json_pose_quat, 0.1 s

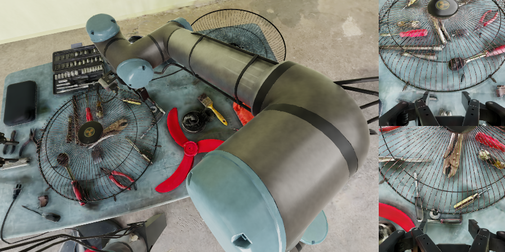R 559 116 132, 0 0 -100, 85 52 0, 78. L 441 597 117, 1 -36 -93, -100 -5 0, 63. Camera 148 4 757, 33 -8 -94, -25 -97 0
{"right": {"position": [0.559, 0.116, 0.132], "rotation": [0.001, -0.489, -0.872, 0.002], "gripper": 0.078}, "left": {"position": [0.441, 0.597, 0.117], "rotation": [0.126, 0.712, -0.678, 0.130], "gripper": 0.063}}

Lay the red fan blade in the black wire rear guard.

{"right": {"position": [0.557, 0.115, 0.133], "rotation": [0.002, -0.488, -0.873, 0.003]}, "left": {"position": [0.443, 0.601, 0.119], "rotation": [0.141, 0.708, -0.676, 0.145]}}
